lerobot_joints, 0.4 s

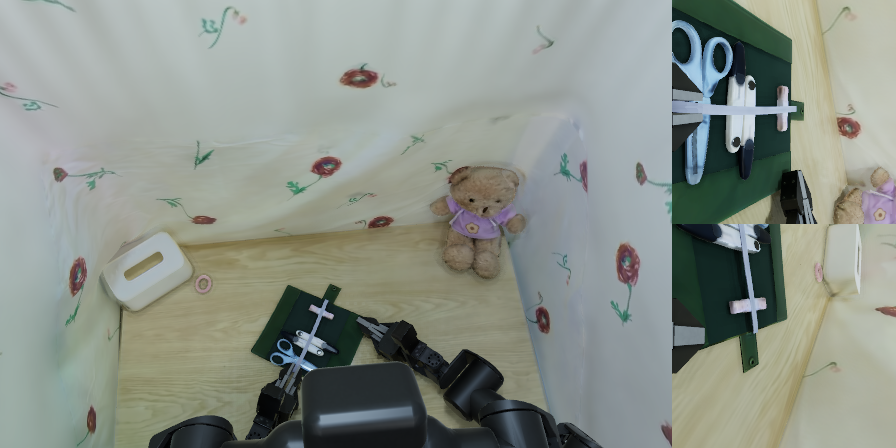R joints 8 -38 41 -99 -18 -6 8, 325 -50 20, 59 72 -36, 77 -63 -1, 0. L joints 20 55 -56 -113 23 -12 35, 218 121 21, 80 -38 -46, -44 -90 -1, 10. Camera 9 30 1366, 40 -2 -92, -5 -100 0
{"right_j1.pos": 8.5, "right_j2.pos": -38.2, "right_j3.pos": 40.8, "right_j4.pos": -98.7, "right_j5.pos": -17.9, "right_j6.pos": -5.7, "right_j7.pos": 7.8, "right_grip.pos": 0, "left_j1.pos": 19.8, "left_j2.pos": 55.0, "left_j3.pos": -56.0, "left_j4.pos": -113.2, "left_j5.pos": 22.8, "left_j6.pos": -12.5, "left_j7.pos": 35.2, "left_grip.pos": 9}

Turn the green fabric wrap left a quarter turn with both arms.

{"right_j1.pos": 1.1, "right_j2.pos": -34.3, "right_j3.pos": 43.7, "right_j4.pos": -94.2, "right_j5.pos": -14.7, "right_j6.pos": -3.2, "right_j7.pos": 19.6, "right_grip.pos": 0, "left_j1.pos": 28.0, "left_j2.pos": 47.3, "left_j3.pos": -57.0, "left_j4.pos": -111.3, "left_j5.pos": 17.6, "left_j6.pos": -16.8, "left_j7.pos": 51.7, "left_grip.pos": 0}
